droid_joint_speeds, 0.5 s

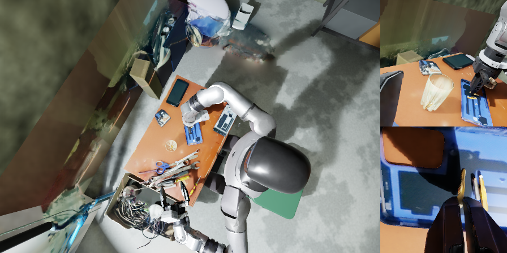R joints -101 -32 118 17 -54 -48 9, 265 -90 19, 0 -1 -100, -68 73 -1, 3. L joints 40 61 26 -20 -79 -1 -54, 201 193 191, 65 -76 -1, -71 -62 34, 77. Camera 173 94 933, 9 -19 -98, -90 -44 0

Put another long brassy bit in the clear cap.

[-0.17, -0.10, -0.03, -0.10, 0.09, -0.11, 0.01, 1.00, 0.00, 0.00, 0.00, 0.00, 0.00, 0.00, 0.00, 0.04]
